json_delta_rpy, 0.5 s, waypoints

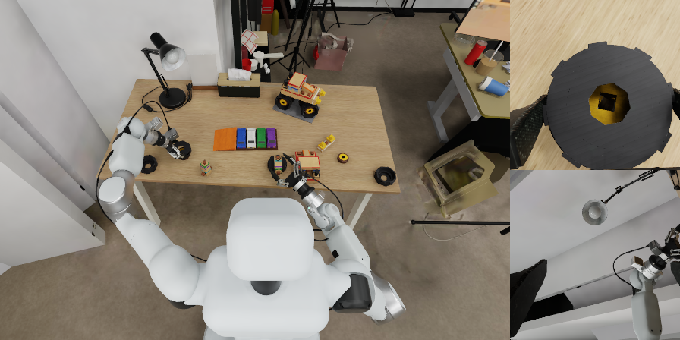R 530 -48 173, 66 70 26, -21 51 -84, 100. L 677 386 43, 28 -44 -85, -86 -51 -1, 92. Camera -171 20 1177, 55 2 -84, 2 -100 -1

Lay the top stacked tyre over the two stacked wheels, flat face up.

{"right": {"position": {"x": 0.1, "y": -0.1, "z": -0.1}, "rotation": {"roll": -0.1, "pitch": 0.0, "yaw": 0.0}, "grip": 1.00}, "left": {"position": {"x": 1.6, "y": -1.5, "z": -20.4}, "rotation": {"roll": -0.3, "pitch": -0.2, "yaw": 0.2}, "grip": 0.77}}
